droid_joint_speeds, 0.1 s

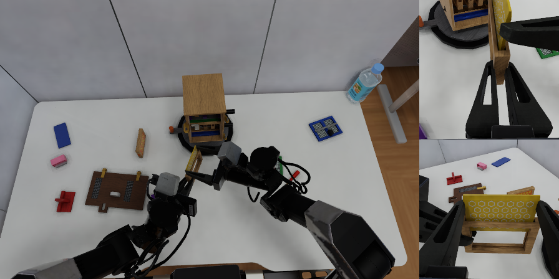R joints 35 104 -55 -43 35 -1, 328 16 212, 35 93 -10, 93 -35 -8, 70. L joints -57 91 -48 -18 27 -22, 287 37 169, 81 -42 -41, -39 -91 16, 12. Camera 72 -12 879, 42 -1 -91, -5 -100 -1

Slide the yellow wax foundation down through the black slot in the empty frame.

[0.00, 0.00, 0.02, -0.02, 0.00, 0.00, 0.70, 0.00, 0.00, 0.00, 0.00, 0.00, 0.00, 1.00]
